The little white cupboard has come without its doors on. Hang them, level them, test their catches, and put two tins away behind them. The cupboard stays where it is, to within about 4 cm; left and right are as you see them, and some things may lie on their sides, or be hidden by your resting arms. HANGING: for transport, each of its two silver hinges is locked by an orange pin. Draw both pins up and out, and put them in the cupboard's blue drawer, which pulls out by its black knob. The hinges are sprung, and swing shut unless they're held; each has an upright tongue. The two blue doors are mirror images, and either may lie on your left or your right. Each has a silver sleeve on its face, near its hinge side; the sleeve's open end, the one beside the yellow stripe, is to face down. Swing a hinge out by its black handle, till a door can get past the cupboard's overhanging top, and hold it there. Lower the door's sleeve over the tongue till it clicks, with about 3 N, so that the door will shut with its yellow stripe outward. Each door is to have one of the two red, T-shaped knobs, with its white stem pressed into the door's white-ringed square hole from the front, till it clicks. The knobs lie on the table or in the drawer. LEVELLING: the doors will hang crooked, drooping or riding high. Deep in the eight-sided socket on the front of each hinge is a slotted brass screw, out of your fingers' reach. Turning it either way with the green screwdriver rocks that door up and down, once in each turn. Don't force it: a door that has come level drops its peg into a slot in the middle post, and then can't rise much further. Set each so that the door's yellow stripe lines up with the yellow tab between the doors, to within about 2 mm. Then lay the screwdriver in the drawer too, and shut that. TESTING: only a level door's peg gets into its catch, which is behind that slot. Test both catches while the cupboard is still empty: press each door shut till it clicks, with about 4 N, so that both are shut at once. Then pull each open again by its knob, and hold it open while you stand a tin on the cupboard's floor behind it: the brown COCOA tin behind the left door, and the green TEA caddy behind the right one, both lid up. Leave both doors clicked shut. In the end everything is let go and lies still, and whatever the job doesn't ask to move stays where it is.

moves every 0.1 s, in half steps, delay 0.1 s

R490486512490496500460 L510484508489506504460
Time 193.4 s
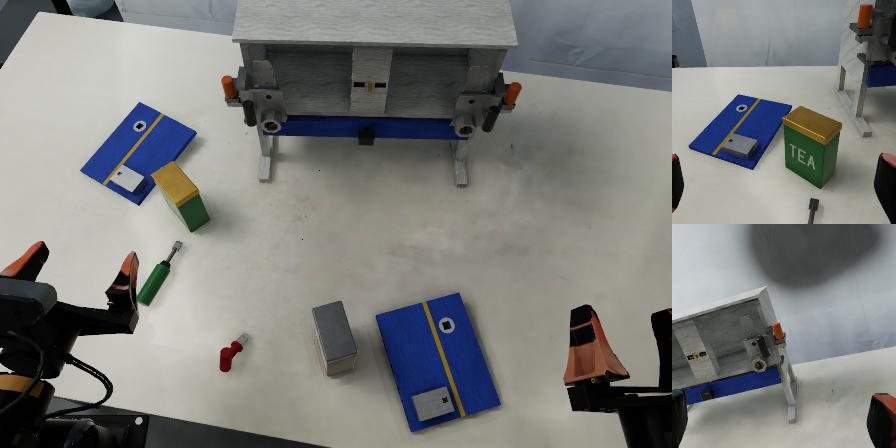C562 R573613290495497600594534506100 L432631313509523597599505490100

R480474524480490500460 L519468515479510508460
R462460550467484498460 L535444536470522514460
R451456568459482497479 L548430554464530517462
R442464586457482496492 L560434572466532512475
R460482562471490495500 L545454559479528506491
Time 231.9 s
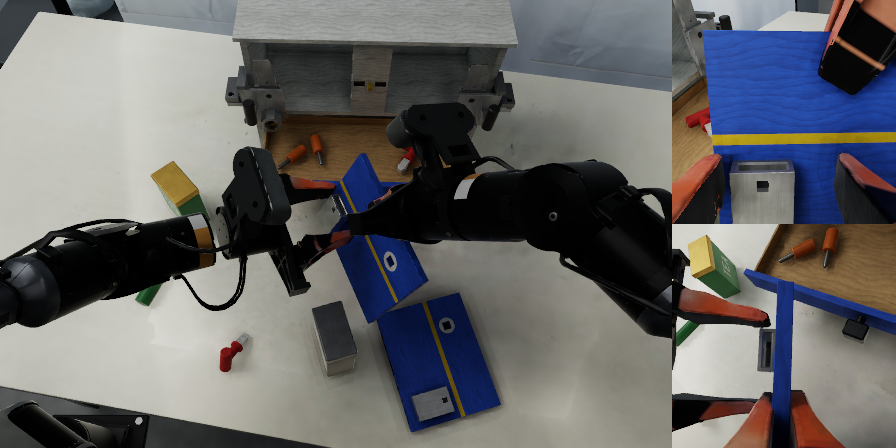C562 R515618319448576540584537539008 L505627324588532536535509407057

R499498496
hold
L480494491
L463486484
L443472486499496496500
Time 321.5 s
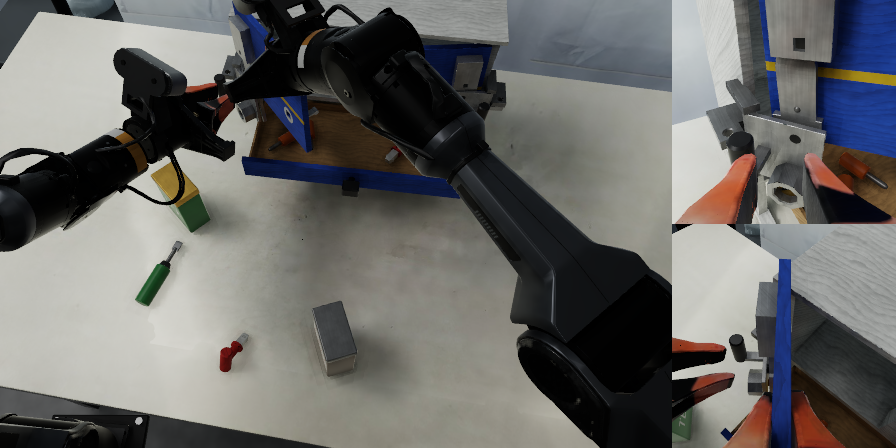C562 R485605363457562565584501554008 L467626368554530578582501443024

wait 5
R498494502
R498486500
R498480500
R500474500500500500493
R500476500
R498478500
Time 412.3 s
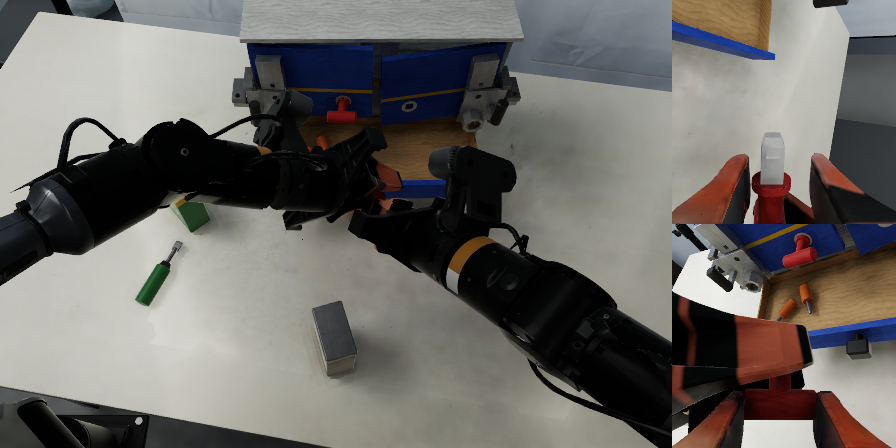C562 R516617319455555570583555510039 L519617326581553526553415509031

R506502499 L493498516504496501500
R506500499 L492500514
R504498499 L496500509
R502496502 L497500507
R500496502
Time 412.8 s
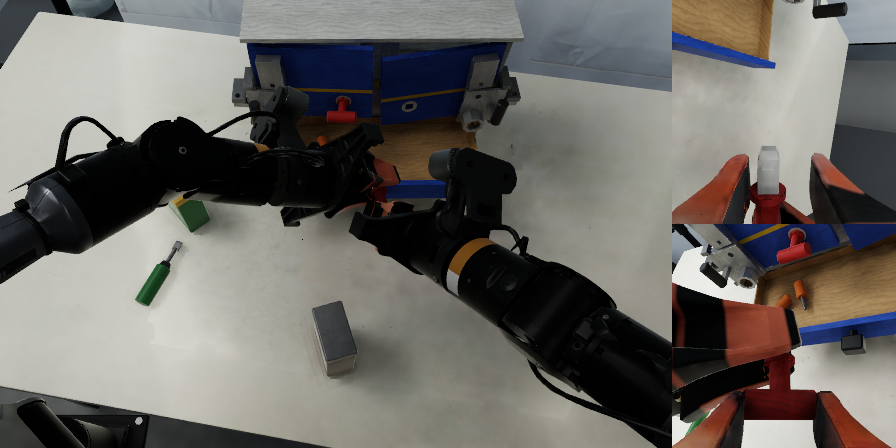C562 R517618319456557569584554509039 L518617327580553529553415509031

R500496500 L482488493
L465476484
L440470482513506504500
L425474481522512508500
R507510525502502489490 L434496504545522514500
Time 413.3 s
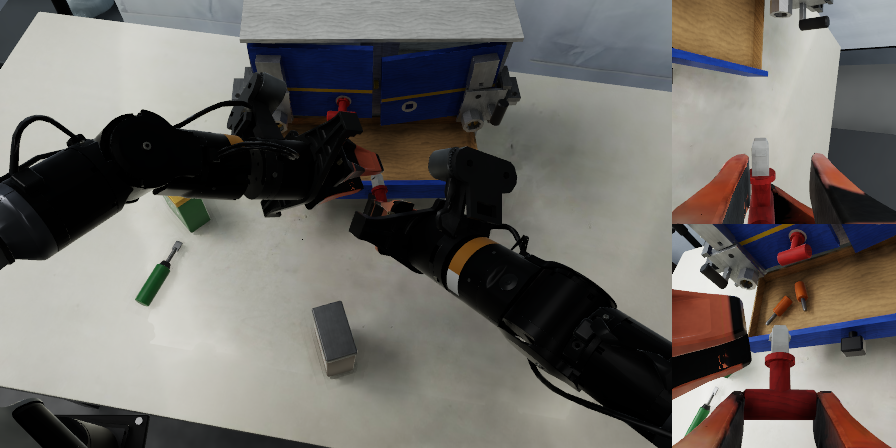C562 R517617319456557570584553509039 L509610327580550533553415501031

R513522548504502477490 L450514525564528519500
R525542579505502460490 L462524539575532521500
R538560599507504448490 L470520548577530519500
R548568609506504442490 L473518552574528517500
R553568610506504442490 L475522551572526515500
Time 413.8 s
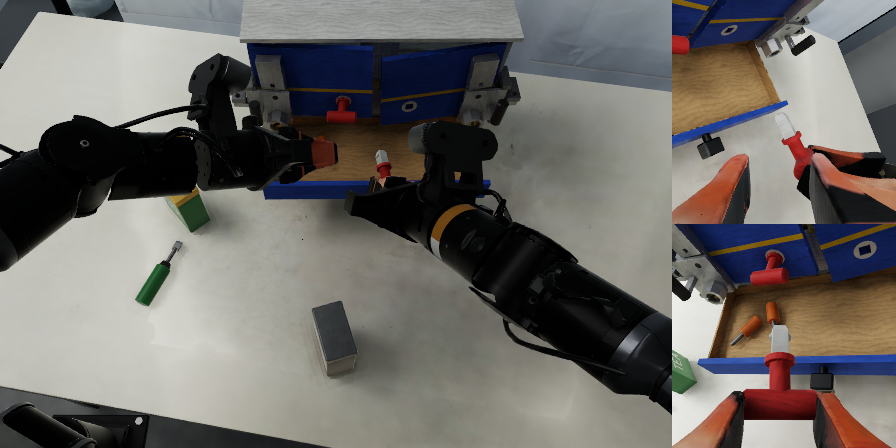C562 R521624334471562573595530512039 L500612336581542540558436449031

R556566608506504444490 L474524549572526515500
R560566605506504446490 L474524549574528515500
R549552591505504458490 L478520545572530513500
R538538576503502469490 L481518540569530512500
R523522551501502484490 L487514529554526508500
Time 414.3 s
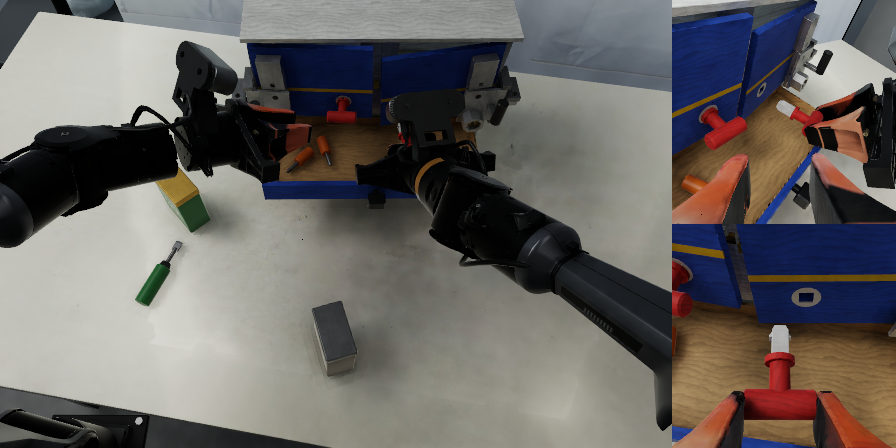C562 R529634354493564576599498512039 L492616348584531544551481416031

R516514530500502490490 L494504521531516504500
R511510514499502494490 L502494512512508498500
R510510508 L507490503503504493500
R511512504 L508492499499502492500
R513514502 L508494497497502492500
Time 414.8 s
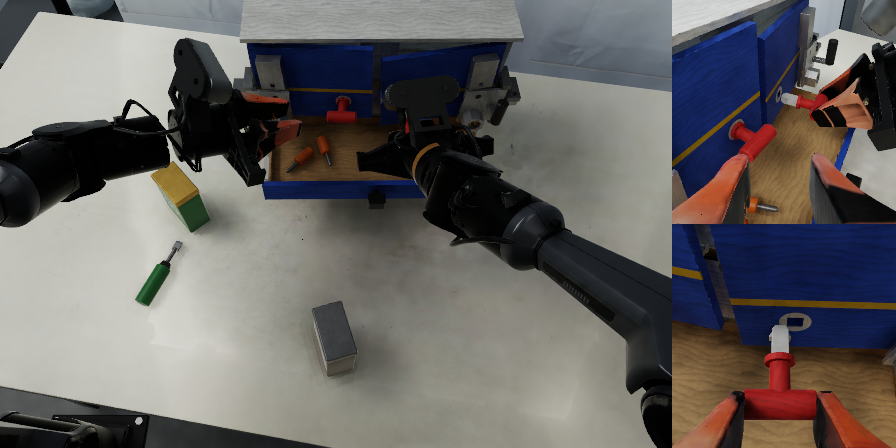C562 R530634358494564577599495512039 L491618352585529543547496412031

R513514502 L508494497497502492500
R513514502 L508496497497502492500
R511512502 L508496497497502494500
R506508501 L506498497
R502504500 L504500497
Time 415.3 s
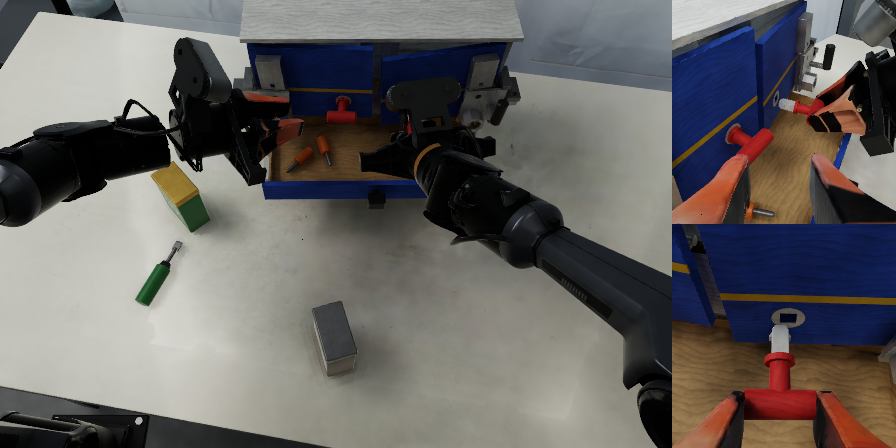C562 R531636358496565576599494511039 L491617351586528543546494411031

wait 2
R502500500 L500500500500500498500
R504498501 L498500502502500498500
hold
L500498502500498500500
hold
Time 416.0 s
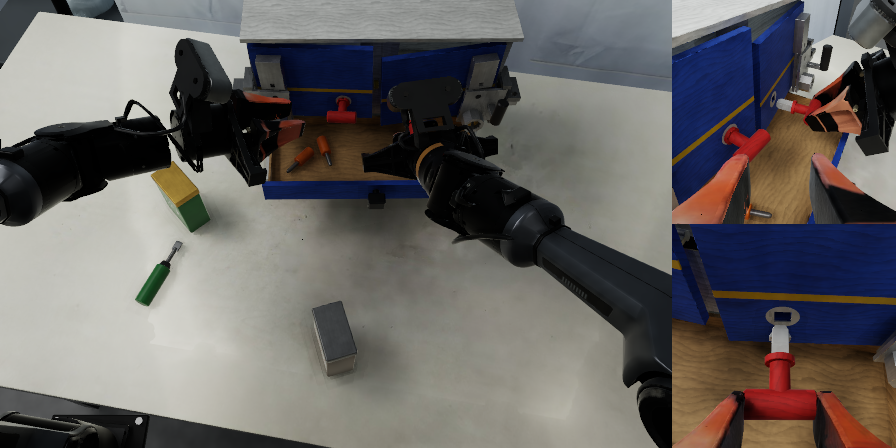C562 R532636358496565576599492511039 L491617351586528542545494411031

hold
L496498503
hold
hold
hold
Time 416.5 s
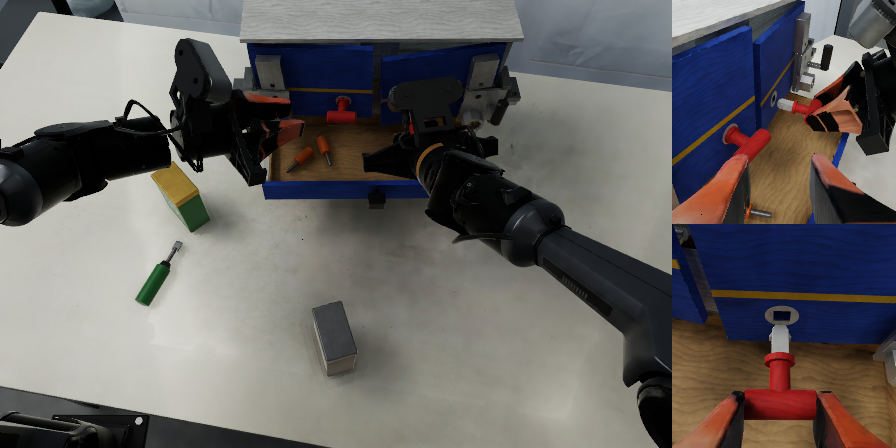C562 R532636358496565576599493511039 L491617351586528542546494411031

hold
L498498500502502500500
hold
hold
hold
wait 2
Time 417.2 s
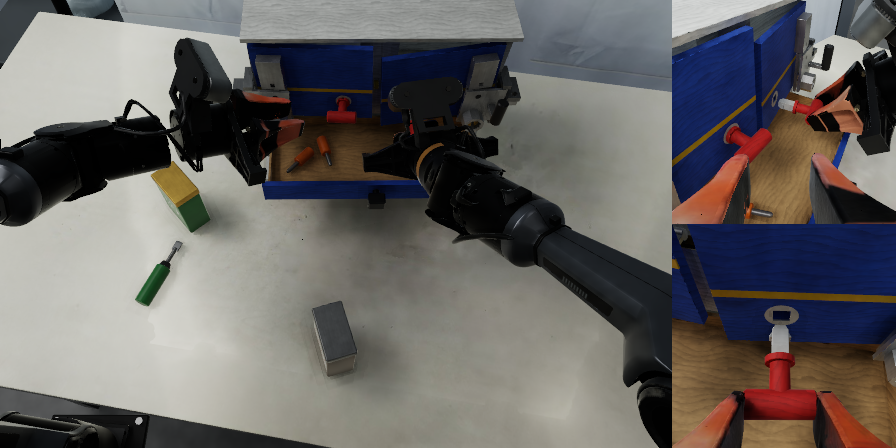C562 R532636358496565576599493511039 L491617351586527542545494411031

hold
R498500500
R496498501 L500506500502502502500
L498506500
L498508500505502503500
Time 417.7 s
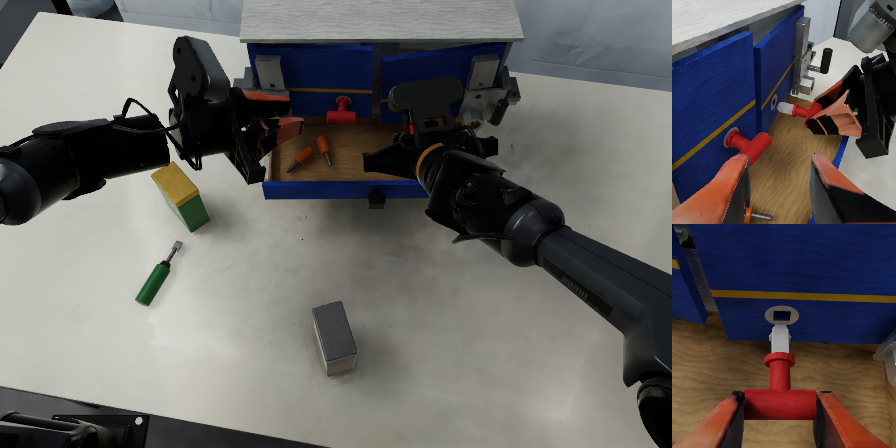C562 R532636358496565576599493511039 L491616352587527542545494411031

L498510500505502503500
L500506498501502504500
L501508496
L501508496
L501508496
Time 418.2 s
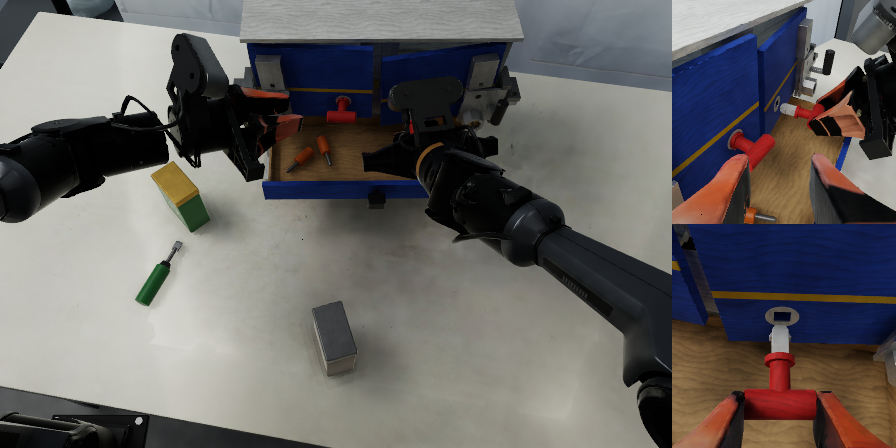C562 R532636358496565576599493511039 L491616352587527542545494411031

L501508496
L502506498
L502504498
hold
hold
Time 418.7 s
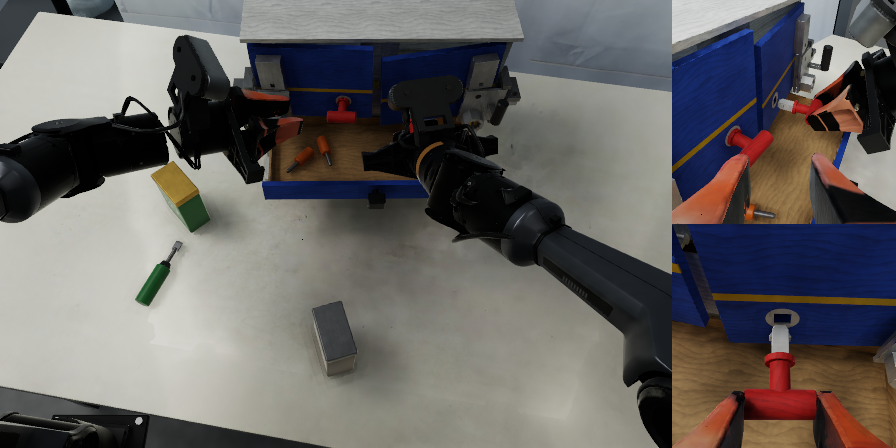C562 R532636358496565576599493511039 L491617352587528542544495411031

R503500504502500498490
R504498509
R504498513
R501500516
R504504511
R505506507
R505508507
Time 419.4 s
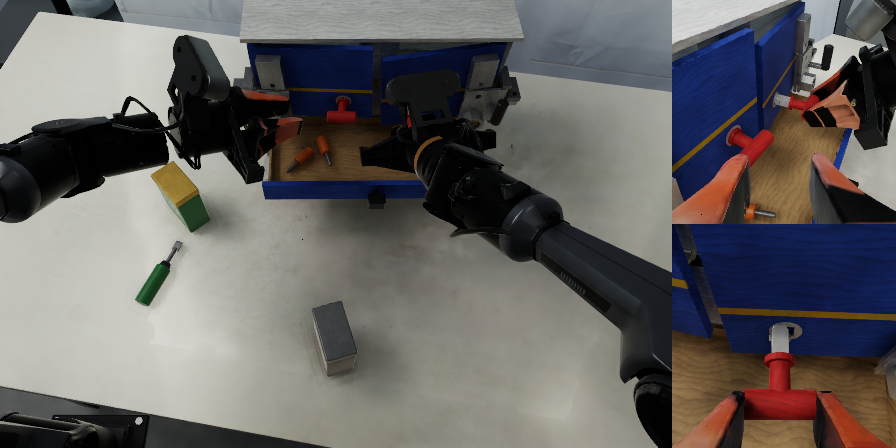C562 R531634360496564577599493512039 L491617352587528542545495411031

R505508507
R505508507
R507508507
R505508507
R505506507
R505506507
R505506505
R505504505
R505504503
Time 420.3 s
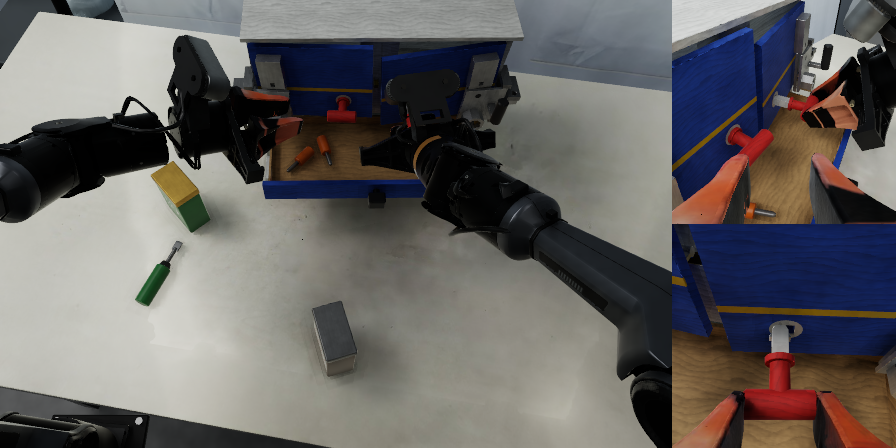C562 R531635360496564577599493511039 L491617352586528542545495411031

R505502503
R505502503
R505502503
R505502503
R505502503
R505502503
R505502503
R505502503
R508502501
R510504498
R511504496
R515504491
R513504496
R510502498
R502500500
